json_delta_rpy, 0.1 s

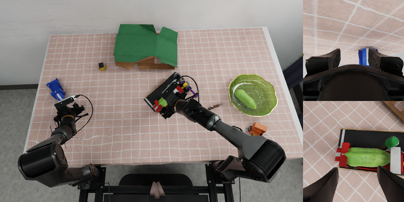R 297 -74 118, 44 27 -85, 71 -69 14, 63. L 328 420 50, 72 29 -64, -38 92 -1, 51. Camera -6 1 915, 37 0 -93, -4 -100 -2

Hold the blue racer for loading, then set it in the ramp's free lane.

{"right": {"position": {"x": -2.1, "y": -2.2, "z": -1.6}, "rotation": {"roll": -0.3, "pitch": -0.6, "yaw": 0.5}, "grip": 0.64}, "left": {"position": {"x": 0.1, "y": 0.5, "z": -0.2}, "rotation": {"roll": 0.0, "pitch": 0.1, "yaw": 0.1}, "grip": 0.52}}
